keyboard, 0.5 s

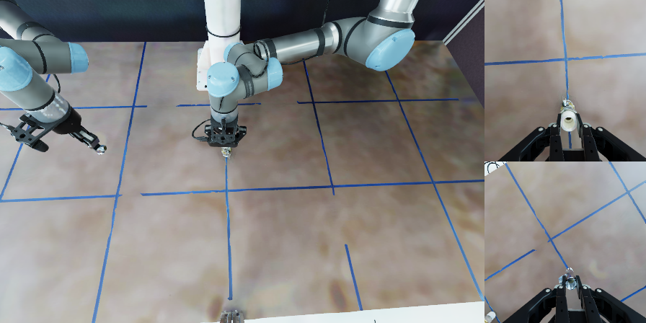R -447 637 343, 0 100 0, -88 0 48, 24. L -30 707 397, 0 100 0, -100 0 2, 33. Camera 805, 3 91 42, 100 -4 0

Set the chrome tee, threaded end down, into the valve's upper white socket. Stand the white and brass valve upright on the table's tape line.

R> x24 L> z40
